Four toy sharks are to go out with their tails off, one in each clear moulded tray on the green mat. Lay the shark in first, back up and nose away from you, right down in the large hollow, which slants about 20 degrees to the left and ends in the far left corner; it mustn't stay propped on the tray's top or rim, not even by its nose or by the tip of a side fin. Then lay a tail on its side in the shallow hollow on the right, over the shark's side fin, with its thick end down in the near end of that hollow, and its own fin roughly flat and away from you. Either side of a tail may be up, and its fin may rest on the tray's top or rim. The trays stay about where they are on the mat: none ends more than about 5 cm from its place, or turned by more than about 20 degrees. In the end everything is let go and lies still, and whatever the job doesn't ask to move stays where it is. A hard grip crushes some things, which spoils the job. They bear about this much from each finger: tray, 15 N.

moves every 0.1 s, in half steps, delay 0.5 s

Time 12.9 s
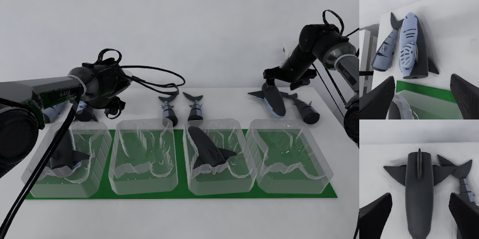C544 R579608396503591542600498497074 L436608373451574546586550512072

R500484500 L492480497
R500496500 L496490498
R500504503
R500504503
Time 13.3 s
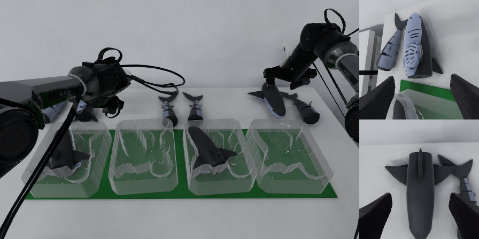C544 R579606396501591542600500497074 L434606373448572546584553512072

hold
hold
hold
hold
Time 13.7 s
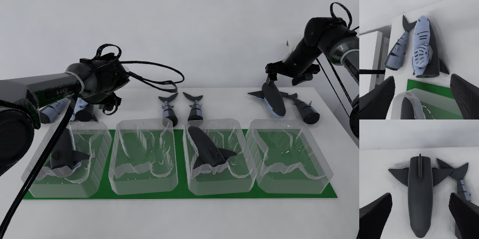C544 R579603395501590544600500497074 L433603372445570546582555514072

hold
hold
hold
hold
hold
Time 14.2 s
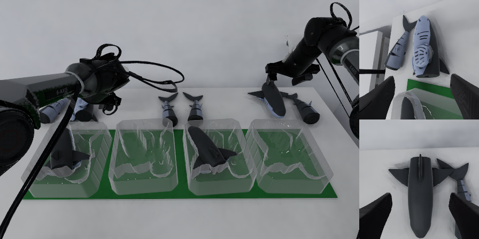C544 R579603396501589545600500497074 L433602372445570546582555514072

hold
R499514498494500500500 L497518500
R499526498492500499500 L496534501
R499562496484500500500 L480562514498500501500
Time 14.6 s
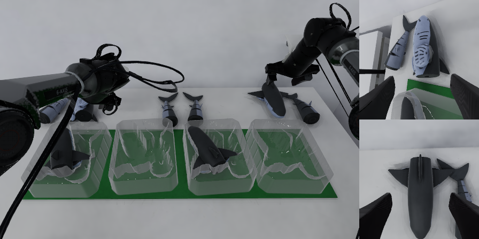C544 R579603396501589545600500497074 L433602372445570546582555514072

R498594494479500500500 L468586527
R499594496482500500500 L462584533
R499580493484500500500 L458570528
R498548494490500501500 L470546518
R497522497 L482526513
R497506497499500498495 L491514508
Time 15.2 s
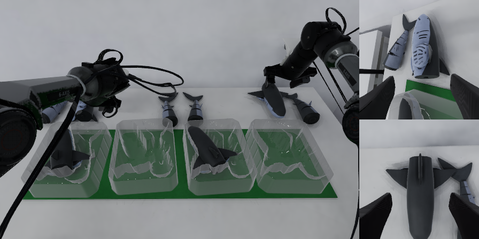C544 R579608397501591542600500497074 L432606373445569546582555515072

R497500497500500500495 L497508505
R497498497500500500491 L498504504502500499494
R496496495497500500493 L497504503500500500494
R496492495499500498491 L497506503500500500493
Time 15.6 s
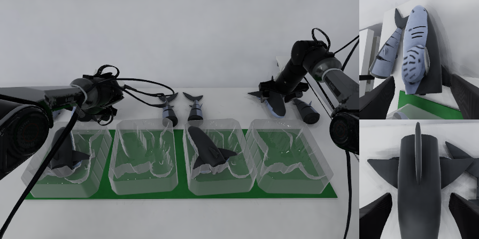C544 R579622396501594534600500497074 L426617377444570545582556514072

R498494494497500500494 L497506503
R496498493497500500477 L498506501500500500469
R498498494497500500479 L498502501500500500471
R496498495497500500487 L498500501500500500484
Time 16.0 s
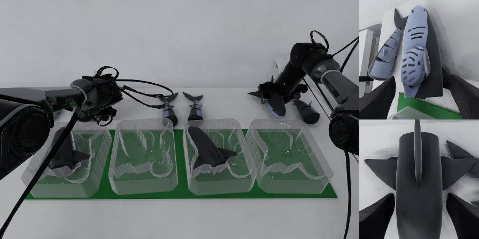C544 R579623396501594535600500497065 L426617378444569546581556514069

R497498497499500498487 L500502500500498500485
R497494497500500500487 L500496500500500500485
R497490500 L500490500
R498480501 L499472498500500497490
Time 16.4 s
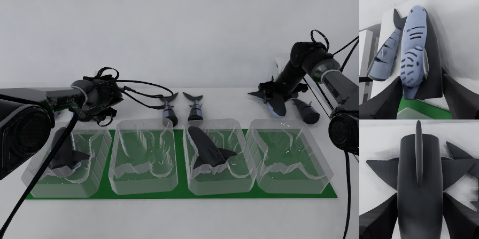C544 R579622396501594535600500497051 L426618378444569546581556514051

R498468501504500499490 L500454497
R495438494509494498490 L505446503501498467490
R492414488511490498490 L509438508505498438490
R481390459511468491490 L510442512506496418490
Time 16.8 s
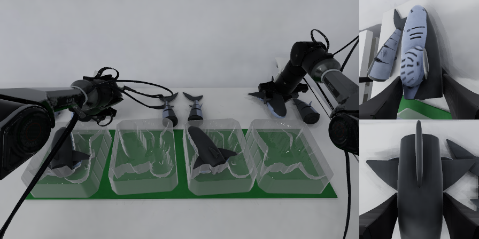C544 R579622396501594533600500497051 L426618378444569546581556514051

R467378431507446484490 L517448520509500408490
R448396397500420479490 L526456525513502407490
R437414377495404475490 L533456530516504405490
R428444361494394474490 L538452536519502402490
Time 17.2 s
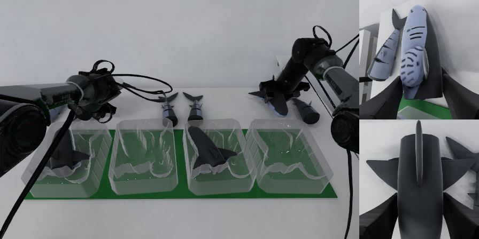C544 R579618393501595532600500498051 L426615378450575544586550513051

R428466354491390474490 L542454537519498397490
R428486348491388474490 L545456540519498387490
R428496348492386475490 L544458542519496378490
R430510347492386478490 L539472540517494391490
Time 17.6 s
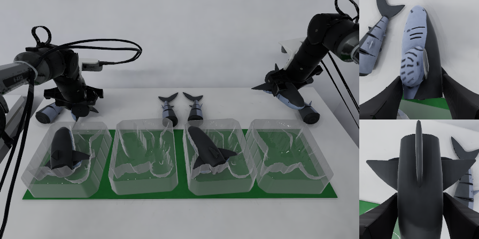C544 R575600380499595532596491528051 L425611377487591539598507518051

R428520348492384478490 L537482537517494406490
R427532350492386481490 L533484532516494439490
R427542350489386481490 L535488525516498460490
R428554348487386482490 L534488518512500474490
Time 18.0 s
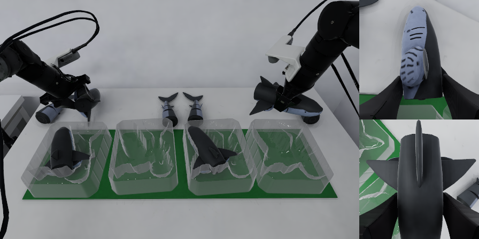C544 R563590354495597525559483579051 L428610380534585542587455521051

R431564349484386482490 L530488514509500479490
R435582353476390481490 L529488512507498481522
R437596356471394478490 L528486511507498481522
R451614384473416481490 L528486511506498482515
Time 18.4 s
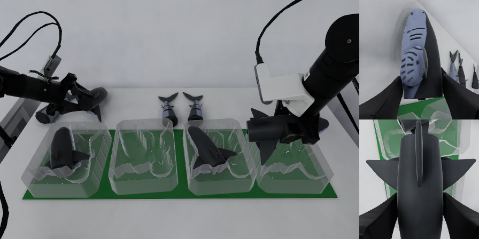C544 R552589327491598520497480598051 L429611383560565547562425523051

R463626411477436485490 L526476512507498481500
R480612449482466489490 L515472503507496481500
R491600471484484490490 L501472492506496482500
R498578483485496489490 L476468478505496485500
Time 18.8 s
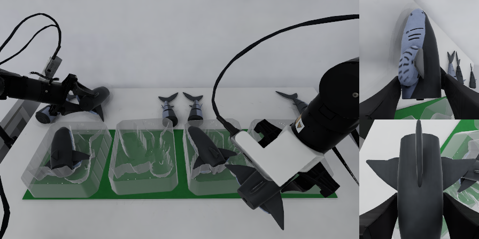C544 R542594302490599510437486577051 L429613384562563548561424521063

R503568485482500489490 L460458471507496486500
R507556484482500489490 L459452474510496487500
R508550482482500489490 L470454481508498488500
R508546482484500487490 L488458492508498488500
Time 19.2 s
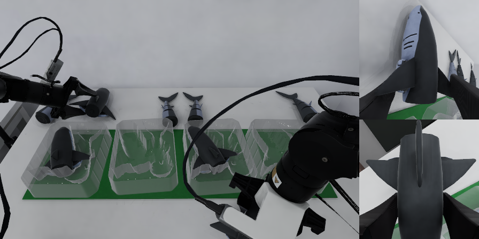C544 R535607290492600503415491551051 L430614383563562547560423521071

R508542482484500487490 L504462499507498486500
R510542481482500489490 L510466502507498486500
R511542482481500487490 L510468505507498486500
R511540482483502486490 L510466505507498486500
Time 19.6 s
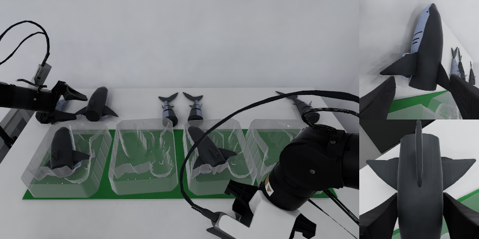C544 R534612290491600504414491550051 L423614378563561548559422522071

R511534485485502489490 L509466508507498486500
R508522488491502492490 L508470506507498489500
R505514493493500495490 L505478506503498492500
R502506496 L502486506503498495500
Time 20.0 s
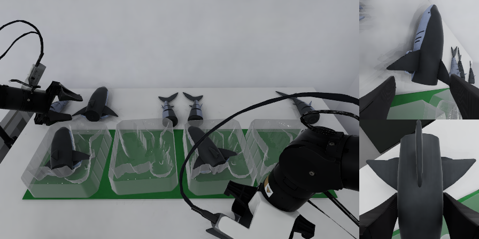C544 R534612290491600503414491550051 L421613377563561548559422521071

L500494503
L500496503
hold
hold
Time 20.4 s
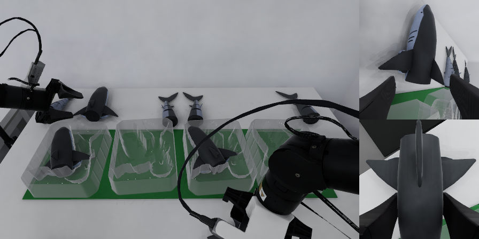C544 R535617289495600498414497550051 L423610377566558549556420520071

hold
R502504499 L498496501500500503500
R500508500 L497492500501502504500
R500512500 L489488499500506513500
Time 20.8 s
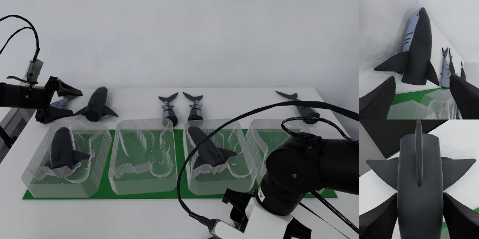C544 R535617289496600497414498550051 L423609378566556550554418520071

R500514500 L480484501503510521500
R498512501501500502516 L469484500503514534500
R500508500501500502516 L462486501502518543500
R500506500501500502511 L450488500503522553500
R500506500 L442490503504524560500
R503498500 L432498503506526569500
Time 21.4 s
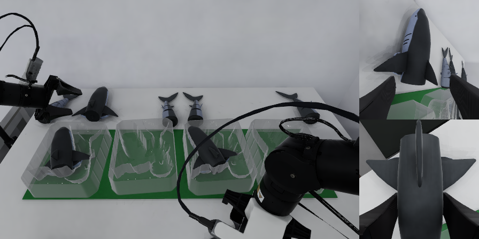C544 R535618288497600496414499551051 L422608378566557549557420518071

R503492500 L427506507507528576500
R502464499 L427512510508530577500
R503436497 L427512513507530576500
R493408538506534500500 L431514514508526567500
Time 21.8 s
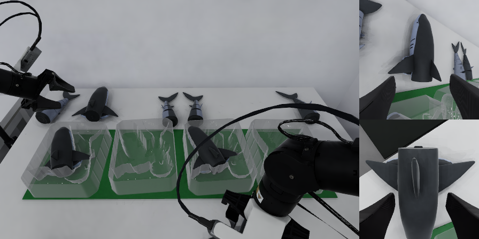C544 R535619289496600497414498551066 L416603378557570544575434508071

R485396578511566501500 L435514516507522560500
R477410617515600503500 L442516518507518552500
R475432637517618504500 L446514523511514546500
R475454646515626508500 L456514525511508535500
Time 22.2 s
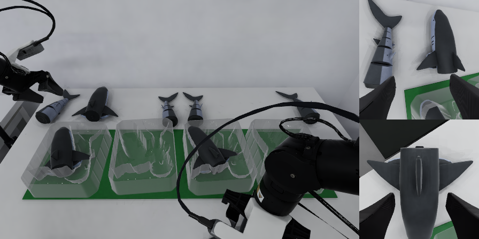C544 R535616288496600496414498551066 L406602377536585537593465490071

R474462648517628514500 L463516524511502528500
R473464650518628518500 L471510522510500521500
R473464650521628521500 L474504519510498518500
R471466651523626527500 L476498521509498516500
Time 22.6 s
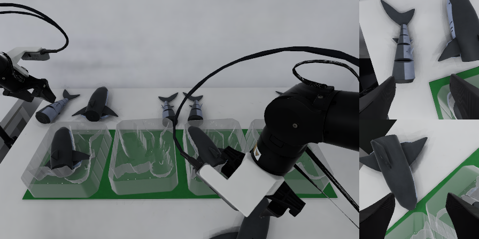C544 R530601301494600504438493578066 L399604376520592533596488475071

R473466650526626530500 L477496520509498516500
R474468651530624535500 L477494520510498515500
R473466652531624539500 L476494521510498515500
R474470654535622544500 L479494518508498512500
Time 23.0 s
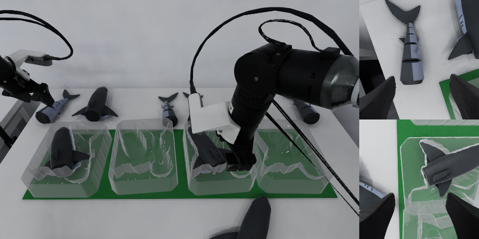C544 R524598324495599515504486599066 L397607377514593534596496472071

R475472653536622548500 L485496513505498509500
R481486638536606545500 L491496508504498505500
R483494622534592540500 L495498507
R492488589529560528500 L498500504
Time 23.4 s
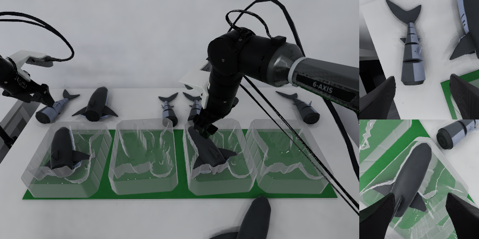C544 R518599347498597525569483571066 L397607377512593534596498471071

R498474562528534518500
R505448540525514510500
R503424537528504508500
R503418534526500506500
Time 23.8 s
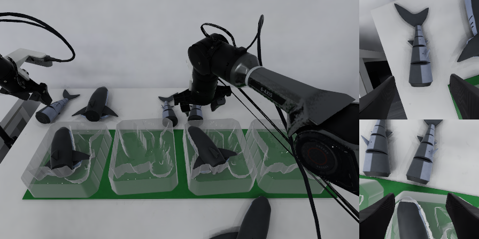C544 R513608367501594535599495511066 L395607379508593537596503472071

R505418533525500505500
R503418531525498505500
R503418531525498505500
R502424527522498505500
